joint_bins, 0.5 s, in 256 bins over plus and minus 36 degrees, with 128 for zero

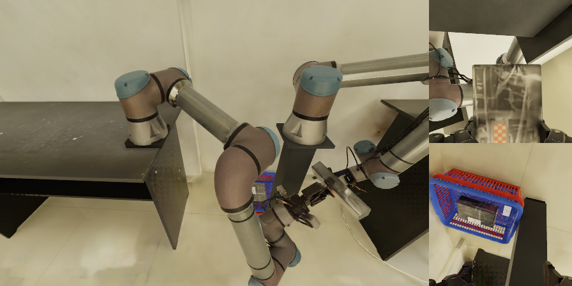R joints -13 -10 114 -145 -95 -201, 67 -505 353, 10 77 -63, -97 -7 -24, 87. L joints 319 17 48 64 -45 141, -162 -372 640, 23 -80 56, -31 48 82, 72. Camera -566 1 1115, 80 5 -59, 4 -100 -3

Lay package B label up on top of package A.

79 89 130 182 98 205 255 128 128 128 128 128 128 95
